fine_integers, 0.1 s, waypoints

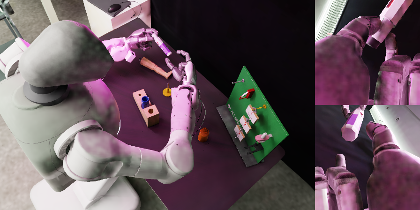R 538 25 260, -2 100 -2, -100 -2 3, 54, tips -54 -65 201, -52 -131 201, -26 -78 97, -6 -81 91, 13 -87 80. L 536 154 290, 16 -89 43, 97 7 -22, 15, tips -47 86 190, -48 112 192, -28 80 95, -8 83 91, 11 89 81. Camera -20 -527 1156, 33 39 -86, 77 -64 0
53795,2547,25996,-12288,12352,12385,5391,-5442,-6476,20131,-5154,-13118,20064,-2609,-7830,9670,-635,-8095,9112,1266,-8734,8004,53604,15357,28975,6770,10509,-14408,1498,-4674,8627,18989,-4806,11176,19164,-2777,8030,9481,-848,8267,9064,1058,8895,8053

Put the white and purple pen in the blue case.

53793,3699,26044,-12265,12527,12717,5285,-5442,-6476,20131,-5154,-13118,20064,-2609,-7830,9670,-636,-8096,9112,1266,-8734,8004,53637,15366,28963,6759,10529,-14461,0,-4696,8576,19014,-4806,11178,19165,-2780,8034,9476,-850,8270,9059,1058,8895,8053
